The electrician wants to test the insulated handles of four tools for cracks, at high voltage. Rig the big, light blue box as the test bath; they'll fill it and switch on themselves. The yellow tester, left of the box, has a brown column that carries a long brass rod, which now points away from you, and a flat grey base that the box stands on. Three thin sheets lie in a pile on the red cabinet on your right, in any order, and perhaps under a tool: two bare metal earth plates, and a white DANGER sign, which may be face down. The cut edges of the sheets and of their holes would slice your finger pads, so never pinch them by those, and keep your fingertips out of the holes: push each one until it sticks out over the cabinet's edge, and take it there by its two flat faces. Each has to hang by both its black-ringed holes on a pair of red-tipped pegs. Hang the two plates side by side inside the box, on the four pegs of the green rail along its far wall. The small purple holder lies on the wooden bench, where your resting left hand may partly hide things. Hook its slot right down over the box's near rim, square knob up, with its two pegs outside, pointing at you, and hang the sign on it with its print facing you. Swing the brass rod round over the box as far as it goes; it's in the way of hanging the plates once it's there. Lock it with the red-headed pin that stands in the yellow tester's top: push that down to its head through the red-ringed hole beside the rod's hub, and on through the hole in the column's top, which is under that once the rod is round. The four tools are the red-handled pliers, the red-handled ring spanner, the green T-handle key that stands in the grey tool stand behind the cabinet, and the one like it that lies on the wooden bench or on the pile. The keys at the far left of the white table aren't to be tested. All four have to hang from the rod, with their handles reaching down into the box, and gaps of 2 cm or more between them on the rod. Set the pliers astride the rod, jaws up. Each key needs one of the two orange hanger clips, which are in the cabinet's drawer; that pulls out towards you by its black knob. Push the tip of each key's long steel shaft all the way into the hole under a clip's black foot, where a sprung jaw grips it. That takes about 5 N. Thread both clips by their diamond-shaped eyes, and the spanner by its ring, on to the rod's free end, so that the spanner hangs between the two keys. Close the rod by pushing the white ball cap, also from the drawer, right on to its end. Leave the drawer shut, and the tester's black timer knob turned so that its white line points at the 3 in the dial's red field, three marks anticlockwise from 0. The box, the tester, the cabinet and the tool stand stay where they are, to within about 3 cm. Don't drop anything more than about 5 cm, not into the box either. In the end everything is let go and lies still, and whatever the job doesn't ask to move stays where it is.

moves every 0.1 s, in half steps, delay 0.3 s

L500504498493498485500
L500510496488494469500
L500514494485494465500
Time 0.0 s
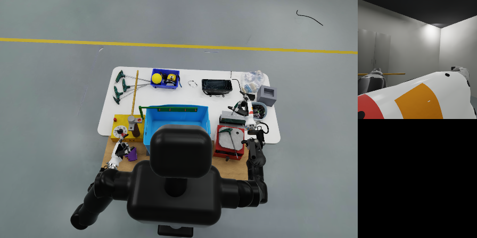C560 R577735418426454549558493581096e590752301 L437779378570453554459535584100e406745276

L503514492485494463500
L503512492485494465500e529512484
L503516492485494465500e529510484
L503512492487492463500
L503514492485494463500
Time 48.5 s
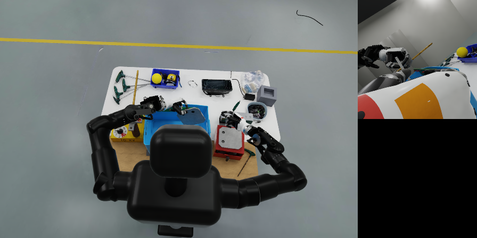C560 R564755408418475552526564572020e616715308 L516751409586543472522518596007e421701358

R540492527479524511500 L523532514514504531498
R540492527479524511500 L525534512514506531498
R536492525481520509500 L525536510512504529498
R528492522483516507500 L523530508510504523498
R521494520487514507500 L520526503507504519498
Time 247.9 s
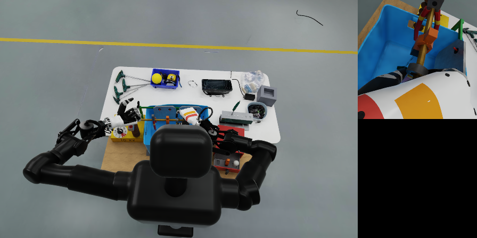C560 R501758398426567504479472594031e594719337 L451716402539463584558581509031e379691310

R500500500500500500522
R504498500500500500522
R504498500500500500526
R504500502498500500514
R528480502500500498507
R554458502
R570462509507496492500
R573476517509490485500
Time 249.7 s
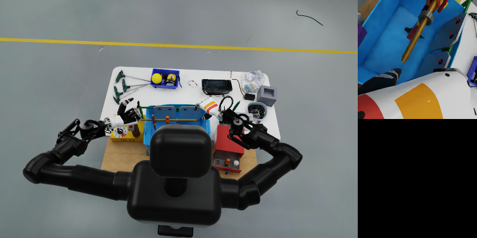C560 R532748404443582503457467584050e610702325 L451716402539463584558581509031e379691310

R561516522507496484500
R572520529507496482500
R549512520505498488500
R547512521505500488495
R558518526507498484495
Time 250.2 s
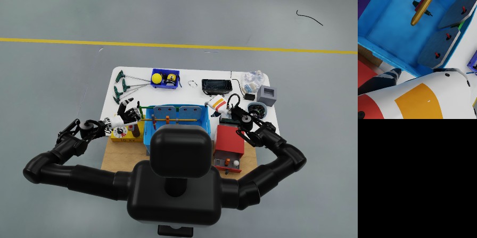C560 R546751409455589506448468579050e612700323 L451716402539463584558581509031e379691310

R568524529507498482500
R543516517505500490500
R541518519505500488500
R554526524505498482500
R562530529505498482500
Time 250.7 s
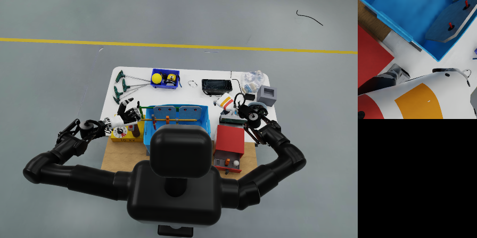C560 R559755415466593511442470576048e612700323 L451716402539463584558581509031e379691310

R539518519505498488500
R541520519505500488500
R552528524505498484500
R558534526505498482500
R539524519503500488500e491520507
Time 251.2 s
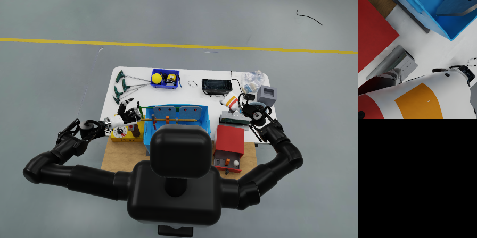C560 R571760421478596515436474573048e611702325 L451716402539463584558581509031e379691310

R533520514503500490494
R533520512503500492494
R531518512503500492500
R525516510503500492500
R522514508500500494500
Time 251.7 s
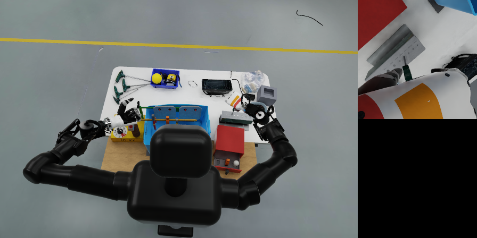C560 R581766427490597520432479570043e608705327 L451716402539463584558581509031e379691310

R518512505500500496500
R516508505500500496500
R516510503500500496500
R516508505502500496500
R514508505500500496500
